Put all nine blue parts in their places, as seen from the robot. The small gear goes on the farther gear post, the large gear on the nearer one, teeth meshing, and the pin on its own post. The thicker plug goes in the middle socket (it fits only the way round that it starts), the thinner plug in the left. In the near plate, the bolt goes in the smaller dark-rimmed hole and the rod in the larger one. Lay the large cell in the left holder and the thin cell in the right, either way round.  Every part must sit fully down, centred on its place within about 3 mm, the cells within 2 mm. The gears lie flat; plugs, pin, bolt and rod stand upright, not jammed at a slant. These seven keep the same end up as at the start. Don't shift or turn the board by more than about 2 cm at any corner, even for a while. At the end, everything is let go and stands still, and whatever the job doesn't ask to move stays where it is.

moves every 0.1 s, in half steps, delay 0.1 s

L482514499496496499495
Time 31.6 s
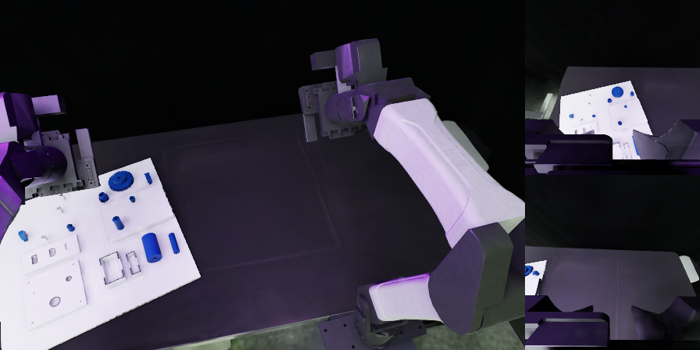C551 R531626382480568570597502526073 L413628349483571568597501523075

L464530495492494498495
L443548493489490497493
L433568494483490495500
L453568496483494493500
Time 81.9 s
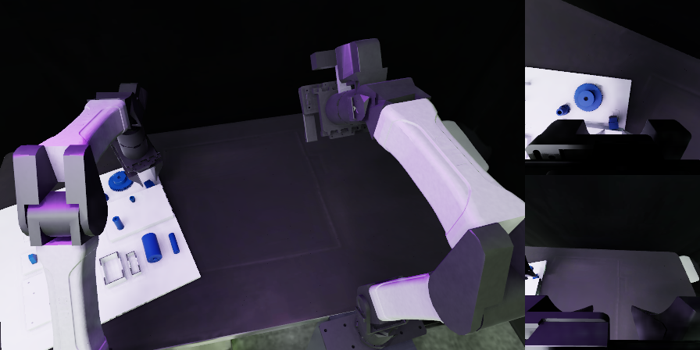C551 R531626382480568571597502526073 L429672385484596523582500557033

L493516515
L493516510
L491518510
L491518510
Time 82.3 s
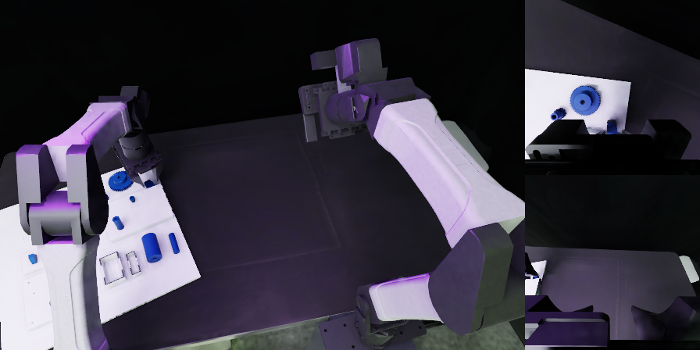C551 R531626382480568571597502526073 L429674386484596524582499557033

L491516510
L491512508
L492506506
L492502506
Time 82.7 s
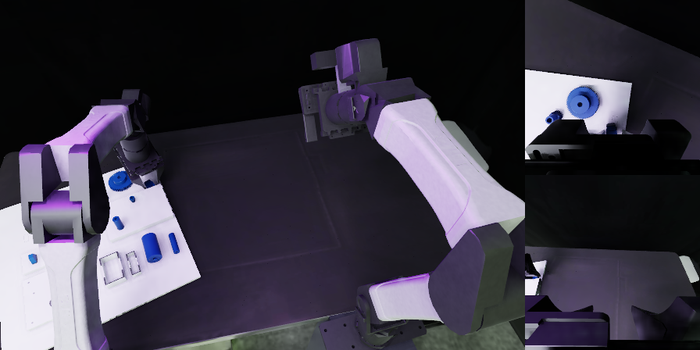C551 R531626382480568571597502526073 L429676387484596524582499557033

L492500506
L492500506
L493500504
L493500504
L495500503
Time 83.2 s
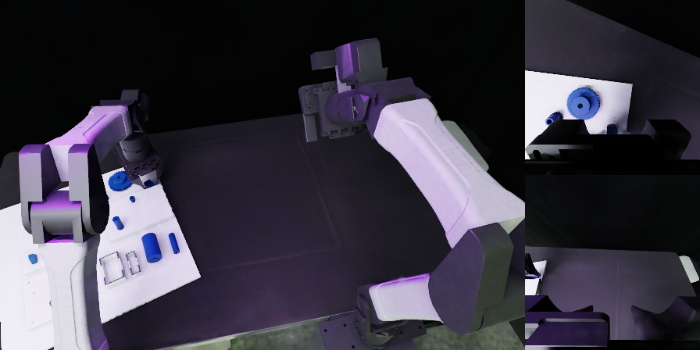C551 R531626382480568571597502526073 L428676387484595525582499557033

hold
hold
hold
hold
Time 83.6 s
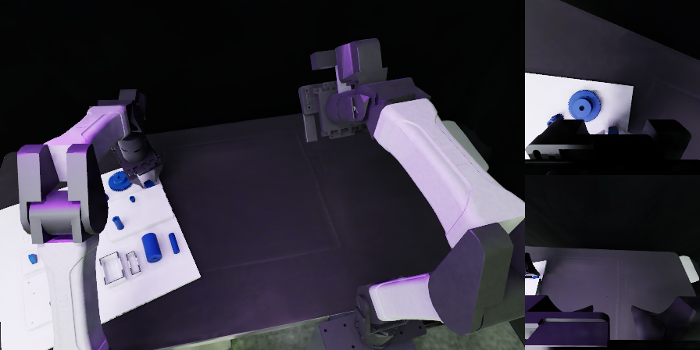C551 R531626382480568571597502526073 L427676387483595525582499557033

L502502499
L503504497
L503504497498500499494
L503502497498500499494
hold
L504498499
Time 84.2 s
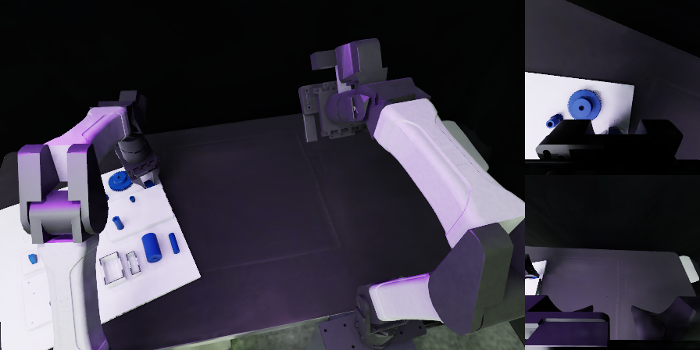C551 R531626382480568571597502526073 L427677387483595525582499557028

L502498501
hold
hold
L502494501
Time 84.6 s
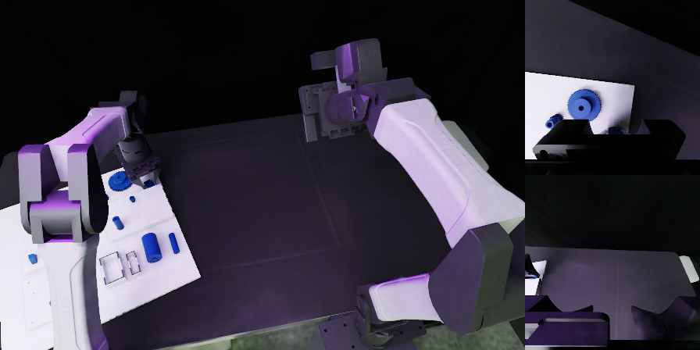C551 R531626382480568571597502526073 L427677387483596525582500557027

L502494501500500500482
L502494501500500500482
L501496502500500500491
L499498502500500500493
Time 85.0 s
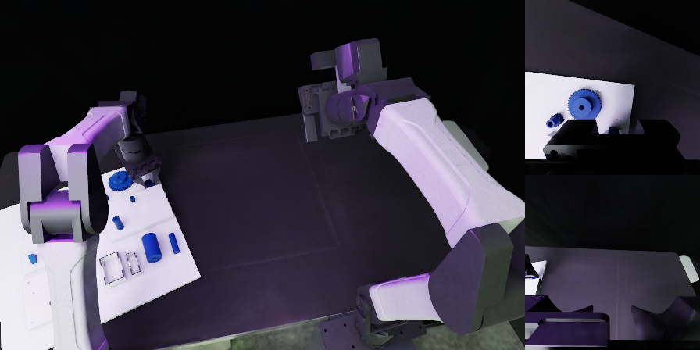C551 R531626382480568571597502526073 L427677387483596524582500557017

L500498500500500500493
L500500500500500500493
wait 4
L499486502
L497474503
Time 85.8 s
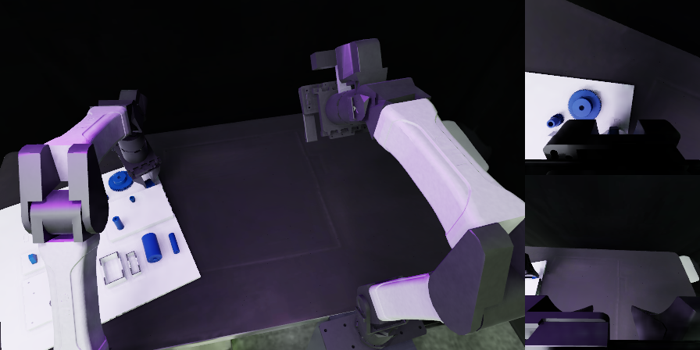C551 R531626382480568571597502526073 L427677387484596524582500557017

L496464505
L496462505
L498466499
L499468496
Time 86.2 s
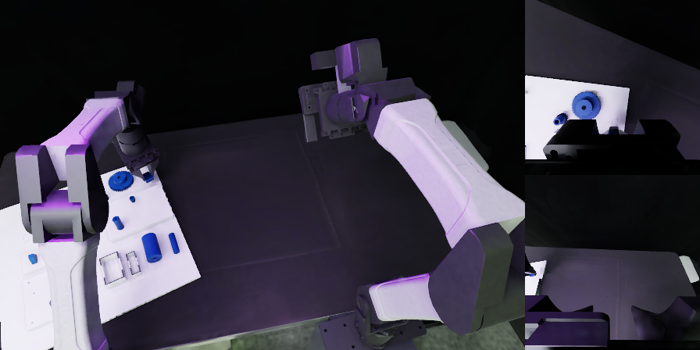C551 R531626382480568571597502526073 L427670389483595526582498557017

L498466491
L498462491
L487456481
L478452475
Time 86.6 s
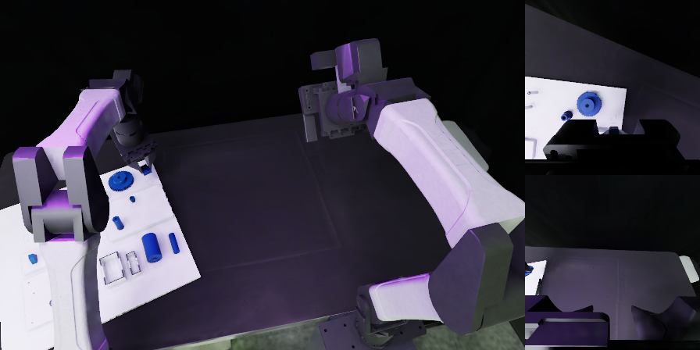C551 R531626382480568571597502526073 L427664390484595527582498557017

L462466461
L449470455
L441472453502502501490
L441468453504504501490
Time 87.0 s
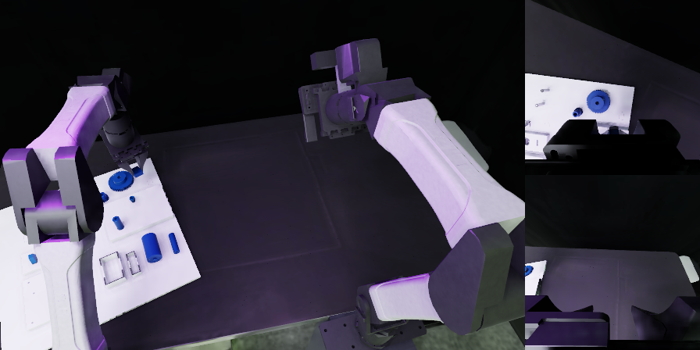C551 R531626382480568571597502526073 L421664383484597520582502558017

L443466462510506501490
L442466472514506502490
L442472472514506502490
L438474471514506502490
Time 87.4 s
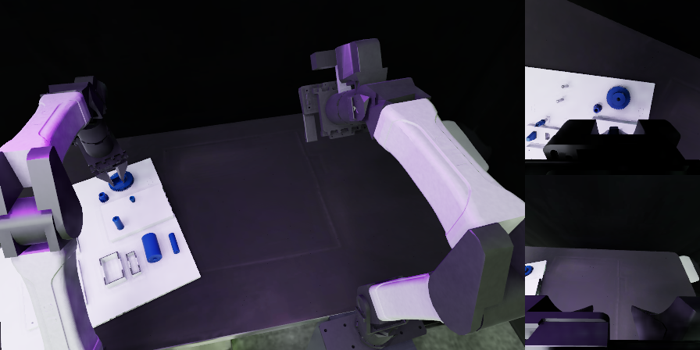C551 R531626382480568571597502526073 L412663375485597519582501557017

L436476470513508504490
L435476468513508504490
L435474468513508504490
L433474465513508504490
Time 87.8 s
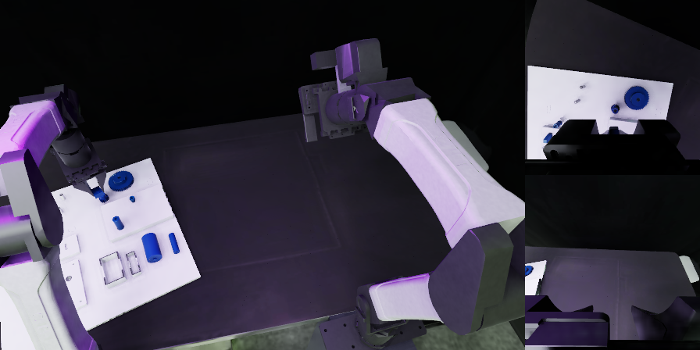C551 R531626382480568571597502526073 L402663369486597519582501557017

L432476463511508503490
L430480460511508505490
L441500468511508505490
L455516476511508505490
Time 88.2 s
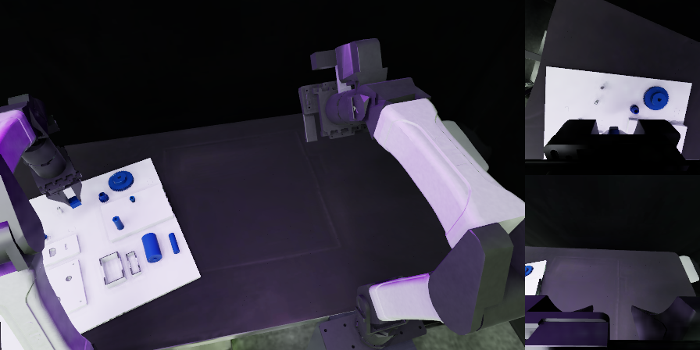C551 R531626382480568571597502526073 L391664361486597520583500556017

L469524486511508505490
L479510500511506505490
L487504509513506506490
L490504514513504506490
